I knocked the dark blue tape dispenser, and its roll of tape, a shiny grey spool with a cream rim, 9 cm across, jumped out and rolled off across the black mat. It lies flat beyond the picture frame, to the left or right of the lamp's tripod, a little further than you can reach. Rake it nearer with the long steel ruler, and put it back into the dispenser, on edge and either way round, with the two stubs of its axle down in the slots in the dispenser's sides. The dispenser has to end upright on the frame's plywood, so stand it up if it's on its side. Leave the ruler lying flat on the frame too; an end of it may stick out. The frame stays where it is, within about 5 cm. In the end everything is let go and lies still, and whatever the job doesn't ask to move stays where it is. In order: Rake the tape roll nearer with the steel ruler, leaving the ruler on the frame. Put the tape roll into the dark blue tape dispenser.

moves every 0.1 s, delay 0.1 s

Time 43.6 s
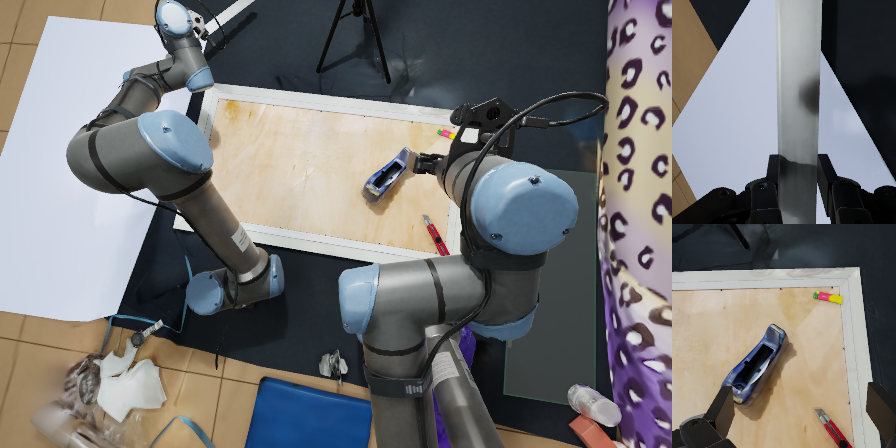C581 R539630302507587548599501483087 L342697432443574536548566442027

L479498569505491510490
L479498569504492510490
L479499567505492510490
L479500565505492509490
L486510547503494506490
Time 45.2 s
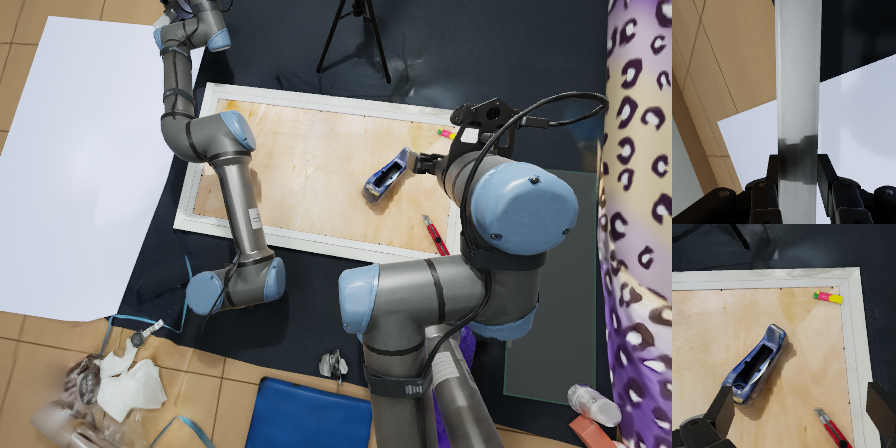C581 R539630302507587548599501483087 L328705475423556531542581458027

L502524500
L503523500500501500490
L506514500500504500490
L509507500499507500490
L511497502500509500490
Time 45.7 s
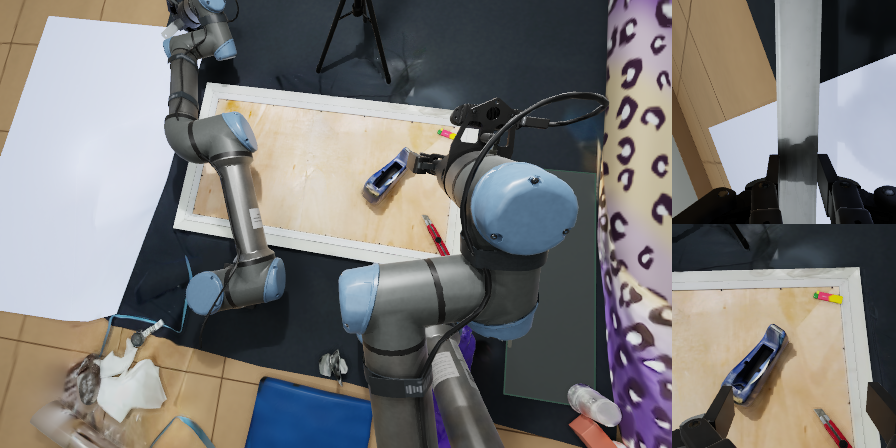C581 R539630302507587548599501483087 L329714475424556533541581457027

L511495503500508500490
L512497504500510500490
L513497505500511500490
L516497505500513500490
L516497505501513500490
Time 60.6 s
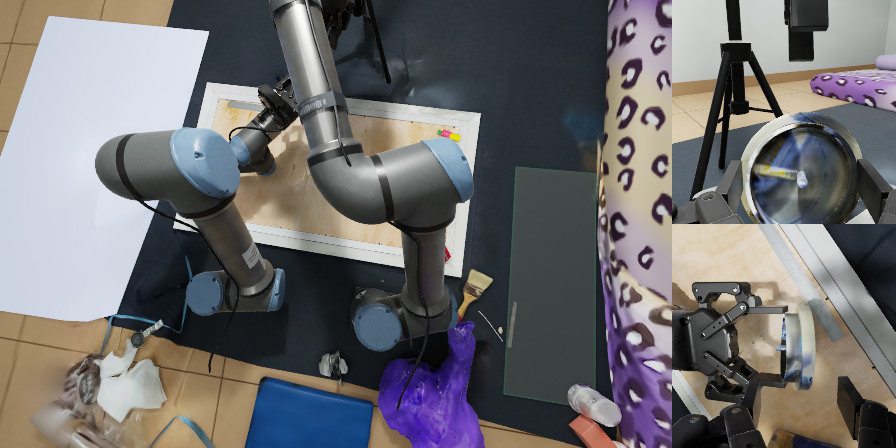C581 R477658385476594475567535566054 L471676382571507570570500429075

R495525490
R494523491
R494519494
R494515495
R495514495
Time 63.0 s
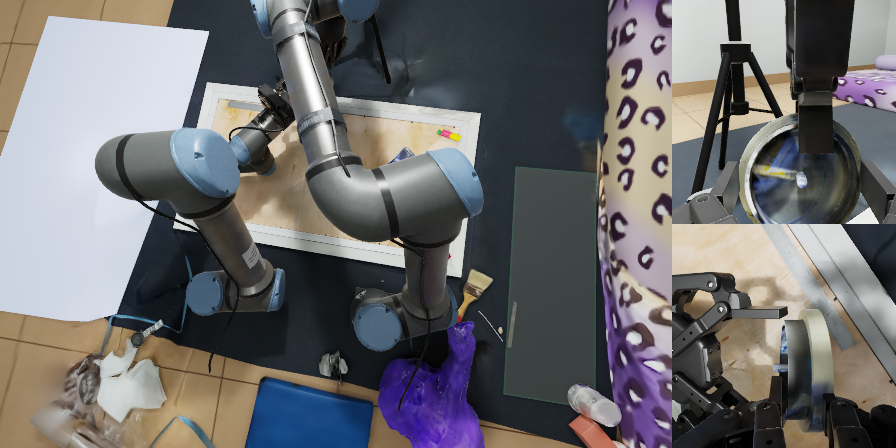C581 R474673381475594475567535566025 L471676382571507570570500429083

hold
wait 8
R508499506 L493500493
R516498511 L486499485
R530502501502489503490 L476495475
R538507486505478506490 L471491470
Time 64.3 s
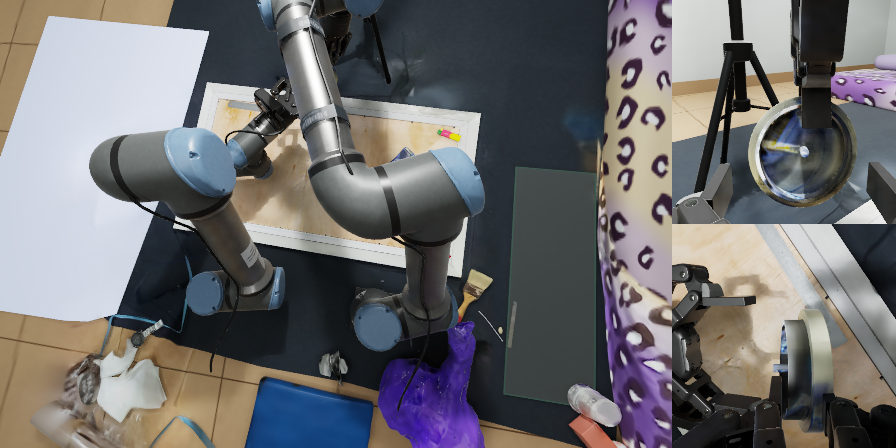C581 R478671383475594476566534567025 L467676379571507570571500429087

R544510472507470509490 L466488465
R545507469508470509490 L465486464
R545509466508469509490 L472488471
R545508466509469509490 L479491479
R545509466509469509490 L491496490
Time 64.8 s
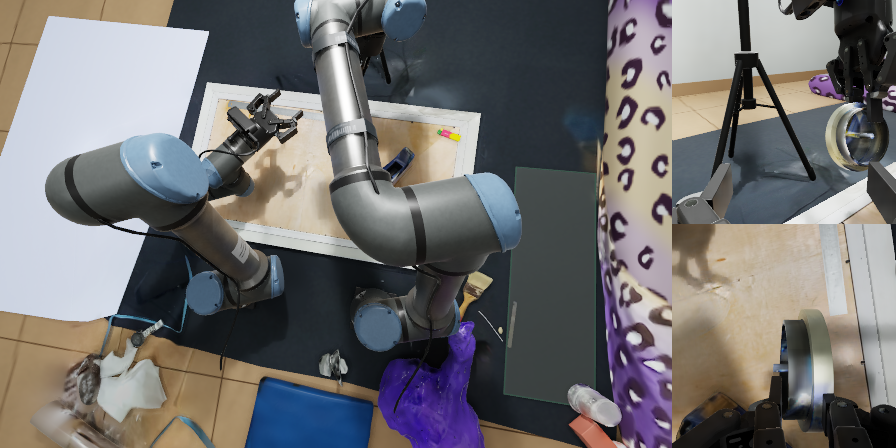C581 R498676370474593475524531592025 L453671364571507570571500429087

R546509466508469509490 L496498496
R546509466508469509490
R546509466508469509490
R545509466509469509490
R545509466509469508490
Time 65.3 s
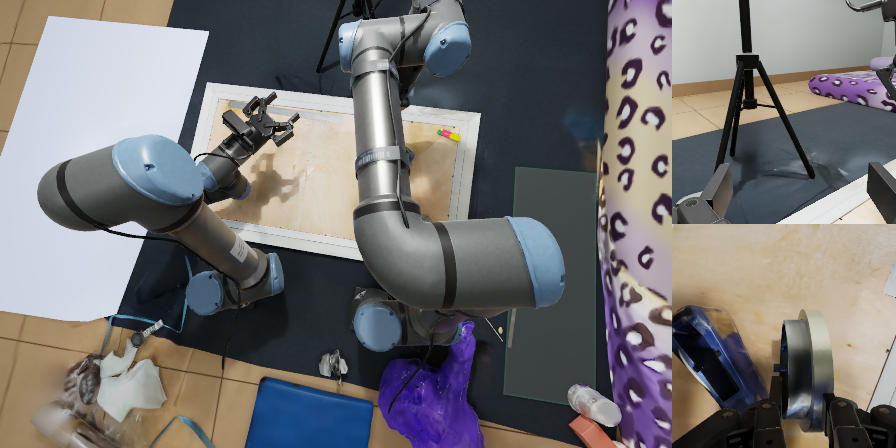C581 R519680354473593475473518595025 L451670363571507570571500429087

R544509467508470508490
R543509468508471508490
R533507475506478507490
R524505482504484505490
R511502492502492502490
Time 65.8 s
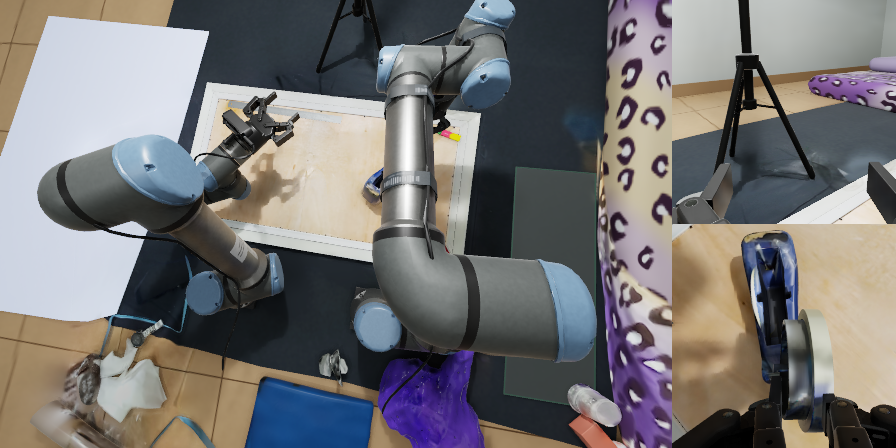C581 R537683340473593475434502575025 L451670363571507570570500429087

R505501496501496501490
hold
hold
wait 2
R491501491
R483502481
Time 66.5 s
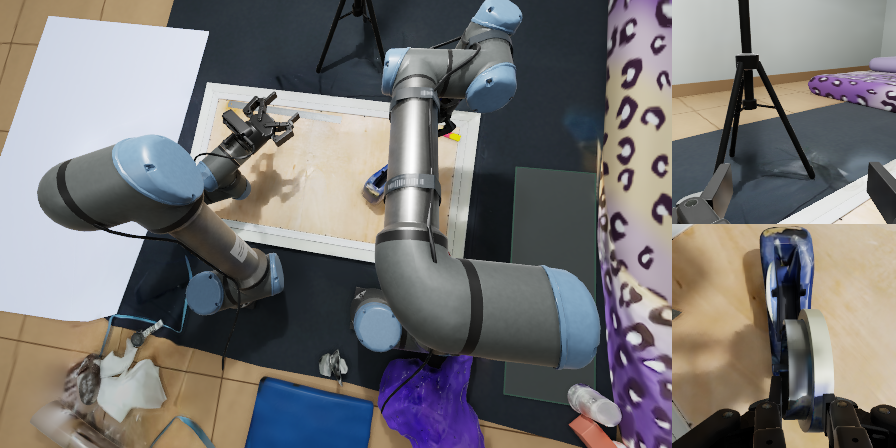C581 R539684338473593474430500572025 L451670363571507570570500429087

R468503466
R461503459
R466508465499499500490
R477511478
R490518491
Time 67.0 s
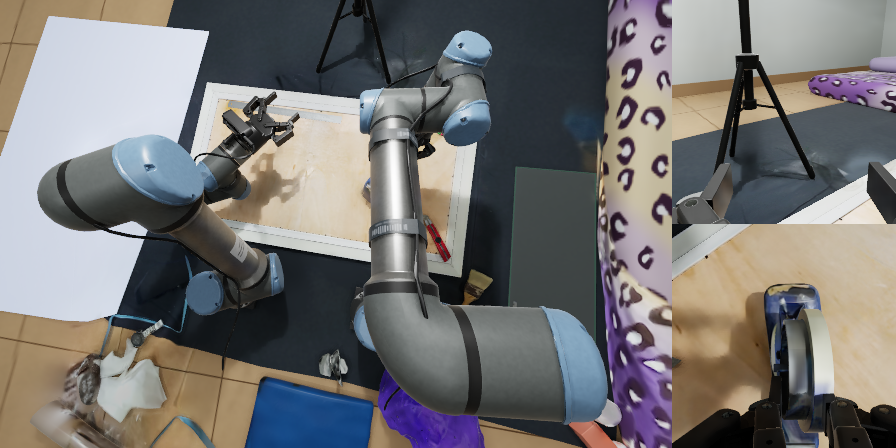C581 R526686324473593474430500571025 L451670363571507570570500429087

R494520495
R498520499
R498519499
R499518500
R500519500
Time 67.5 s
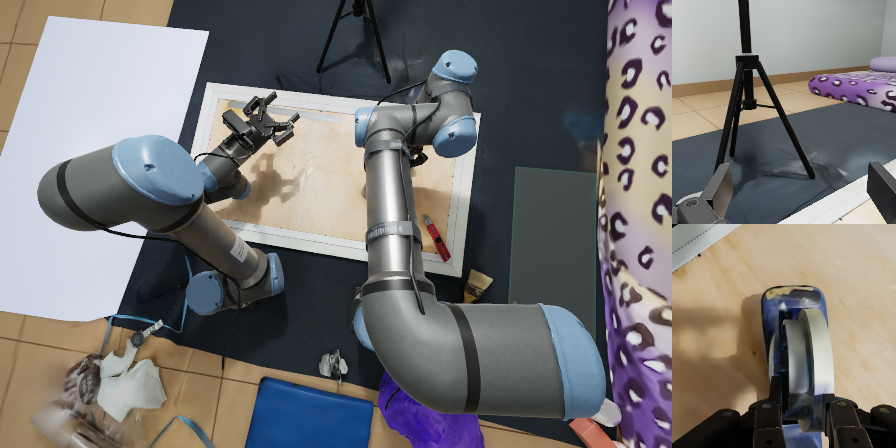C581 R523694322473593474430500571025 L451670363571507570570500429087

R500518500
R500518500
R500512500
R500506500
hold
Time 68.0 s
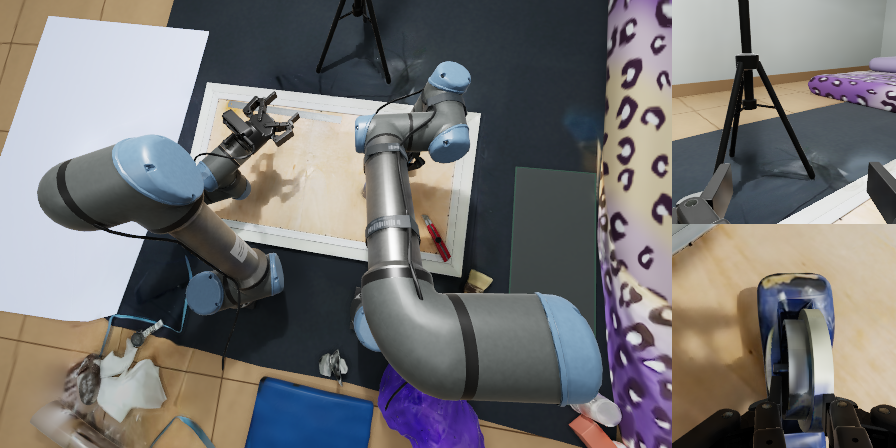C581 R523701322473593474430500571025 L451670363571507570570500429087

hold
R500502500
R500503500
R500502500
R500502500
R500502500
R500503500
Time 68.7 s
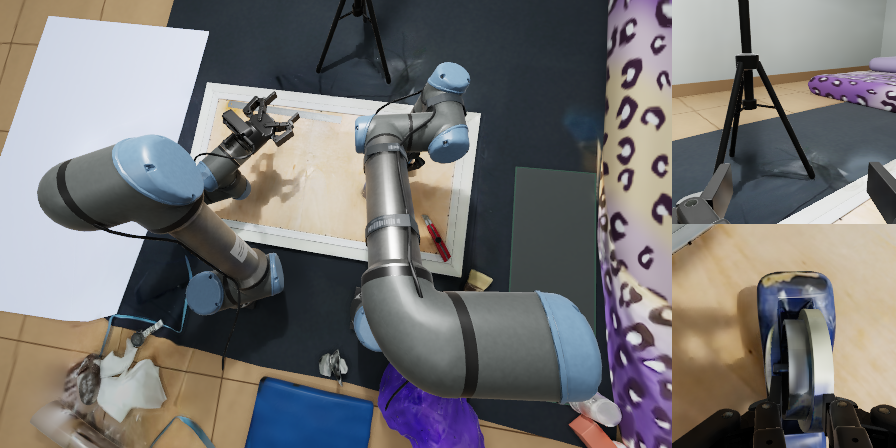C581 R523702322473593473430500571025 L451670363571507570570500429087

R500503500
R500503500
R500503500
R500503500
R500503500
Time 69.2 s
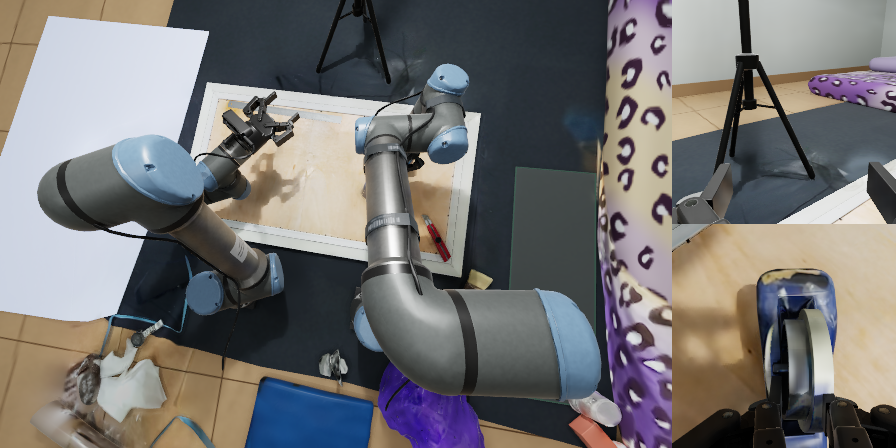C581 R523703322473593473430500571025 L451670363571507570570500429087

R500503500
R500503500
R500503500
R500503500
R500503500
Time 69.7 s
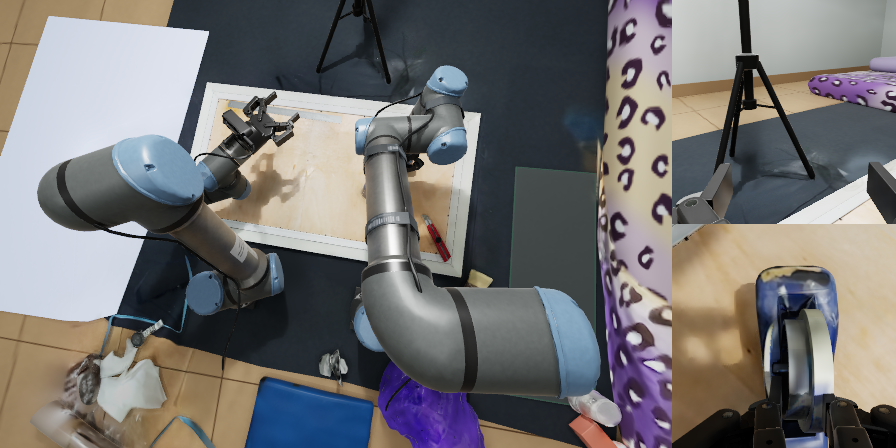C581 R523704322473593473430500571025 L451670363571507570570500429087

R500503500
R500502500
R500502500
R500503499
R500504499
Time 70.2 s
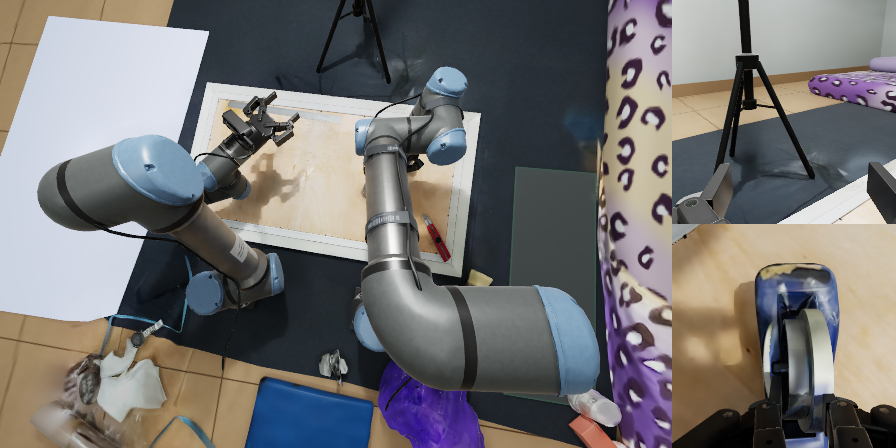C581 R523705322473593473430500571025 L451670363571507570570500429087

R500500500
R500500500
hold
hold
hold
